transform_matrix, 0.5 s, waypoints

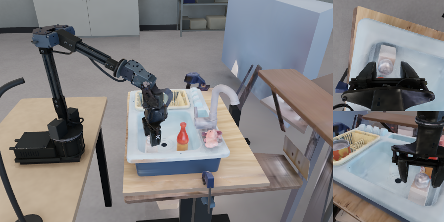R 260 -104 103, 3 -1 -100, -30 95 -2, 41. Camera 256 -690 530, 6 86 -51, 100 -7 0
matrix: -0.953 -0.301 0.026 0.260 -0.301 0.953 -0.013 -0.104 -0.021 -0.021 -1.000 0.103; gripper: 0.041

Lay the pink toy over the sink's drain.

matrix: -0.942 -0.333 0.043 0.263 -0.334 0.943 -0.001 -0.104 -0.040 -0.015 -0.999 0.123; gripper: 0.042
